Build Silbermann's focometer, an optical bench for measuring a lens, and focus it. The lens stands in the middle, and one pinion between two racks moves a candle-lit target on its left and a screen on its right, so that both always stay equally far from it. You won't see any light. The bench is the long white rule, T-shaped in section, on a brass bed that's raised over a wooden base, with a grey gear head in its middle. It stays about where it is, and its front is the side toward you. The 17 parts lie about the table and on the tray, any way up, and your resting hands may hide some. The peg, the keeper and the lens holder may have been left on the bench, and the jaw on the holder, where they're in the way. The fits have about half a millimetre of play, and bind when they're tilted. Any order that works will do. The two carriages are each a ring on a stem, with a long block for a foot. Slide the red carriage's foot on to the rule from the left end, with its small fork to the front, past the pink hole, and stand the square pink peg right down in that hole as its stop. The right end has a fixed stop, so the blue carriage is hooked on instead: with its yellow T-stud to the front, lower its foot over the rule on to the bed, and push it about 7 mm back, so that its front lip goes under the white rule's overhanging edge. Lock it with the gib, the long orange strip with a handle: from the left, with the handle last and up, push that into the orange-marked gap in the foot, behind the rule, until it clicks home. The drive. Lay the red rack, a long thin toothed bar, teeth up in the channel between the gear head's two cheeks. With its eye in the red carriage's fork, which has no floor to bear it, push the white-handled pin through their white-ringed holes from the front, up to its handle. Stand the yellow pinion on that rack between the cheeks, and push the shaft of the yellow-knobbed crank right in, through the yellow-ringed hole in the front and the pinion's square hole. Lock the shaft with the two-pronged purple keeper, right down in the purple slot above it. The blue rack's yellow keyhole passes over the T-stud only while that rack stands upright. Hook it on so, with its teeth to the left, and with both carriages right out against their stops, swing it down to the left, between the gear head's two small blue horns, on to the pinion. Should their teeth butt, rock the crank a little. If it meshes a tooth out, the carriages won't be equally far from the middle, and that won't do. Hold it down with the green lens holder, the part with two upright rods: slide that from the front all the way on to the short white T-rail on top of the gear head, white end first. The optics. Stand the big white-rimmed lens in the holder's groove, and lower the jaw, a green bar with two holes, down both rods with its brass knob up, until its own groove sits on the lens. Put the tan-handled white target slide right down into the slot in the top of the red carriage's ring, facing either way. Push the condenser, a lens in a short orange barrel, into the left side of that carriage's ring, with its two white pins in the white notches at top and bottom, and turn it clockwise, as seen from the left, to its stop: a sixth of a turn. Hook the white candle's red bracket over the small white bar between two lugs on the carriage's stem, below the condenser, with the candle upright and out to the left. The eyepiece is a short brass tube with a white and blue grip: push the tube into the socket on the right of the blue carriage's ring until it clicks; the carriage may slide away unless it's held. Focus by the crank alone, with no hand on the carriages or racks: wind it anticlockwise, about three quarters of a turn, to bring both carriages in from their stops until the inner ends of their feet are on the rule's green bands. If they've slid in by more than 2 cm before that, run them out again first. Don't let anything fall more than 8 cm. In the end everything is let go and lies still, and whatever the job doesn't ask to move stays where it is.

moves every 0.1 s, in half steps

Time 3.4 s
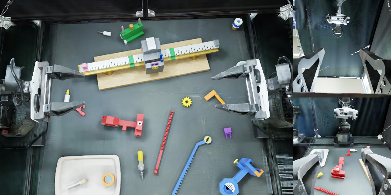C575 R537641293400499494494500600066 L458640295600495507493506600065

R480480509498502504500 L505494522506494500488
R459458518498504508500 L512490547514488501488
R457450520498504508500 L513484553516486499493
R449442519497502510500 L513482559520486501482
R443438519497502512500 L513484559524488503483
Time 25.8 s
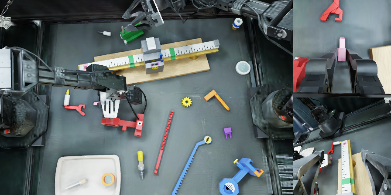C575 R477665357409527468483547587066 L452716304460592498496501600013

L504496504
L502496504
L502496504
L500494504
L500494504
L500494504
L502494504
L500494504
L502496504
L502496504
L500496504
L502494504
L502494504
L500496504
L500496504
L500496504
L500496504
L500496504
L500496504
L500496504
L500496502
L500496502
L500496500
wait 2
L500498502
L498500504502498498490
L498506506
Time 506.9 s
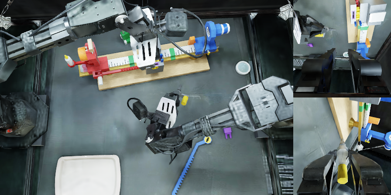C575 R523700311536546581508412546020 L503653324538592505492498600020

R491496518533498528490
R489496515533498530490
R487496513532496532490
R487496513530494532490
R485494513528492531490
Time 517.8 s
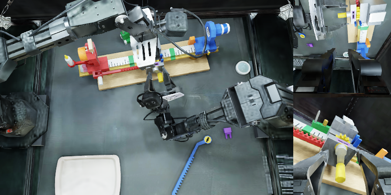C575 R504695330483500598585450515049 L503653324538592505492498600020

R509470442498498502500
R517460449492498502500
R526458459488500501500
R541476472478504499500
R551494479470506498500
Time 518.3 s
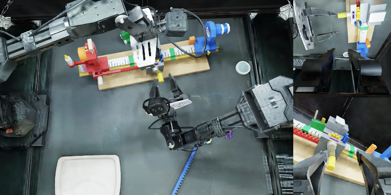C575 R510689322484509598586453519049 L503653324538592505492498600020

R561514479462508498500
R563524475460508498500
R566530469458510498500
R570532466456510500500
R570532462456510502500
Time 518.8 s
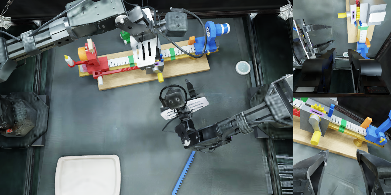C575 R525693318492540591588459525049 L503653324538592505492498600020

R570534460458510502500
R570534456458510502500
R570534454458510502500
R569534449458510504500
R571534448458510504500
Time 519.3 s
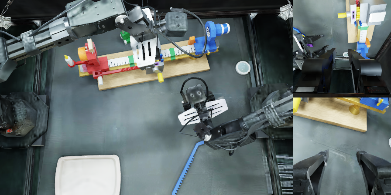C575 R540700309498567574592472529049 L503653324538592505492498600020

R544524462472506501500
R544524460474506501500
R554528455468510500500
R542522462476506501500
R540520460474508503500
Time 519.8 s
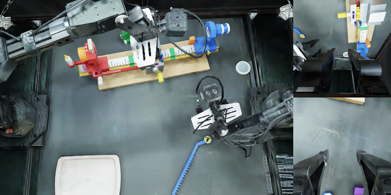C575 R550703301500582558594481527049 L503653324538592505492498600020

R550524453468510502500
R559524443464512502500
R561524439462512504500
R542520458476508501500
R536518462478508501500
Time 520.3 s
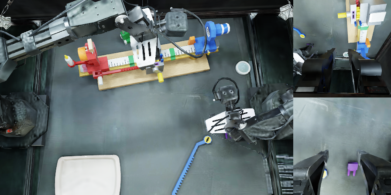C575 R560706291499593536597492522049 L503653324538592505492498600020

R536516462478510499500
R536516460476508501500
R525514473486504499500
R521512477488504497500
R521512477488504497500
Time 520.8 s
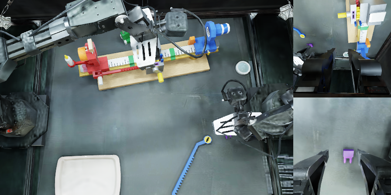C575 R566707285499597522599498516049 L503653324538592505492498600020

R521512479488504497500
R519512479490502497500
R517512481492502498500
R515512487
R513510487494500498500
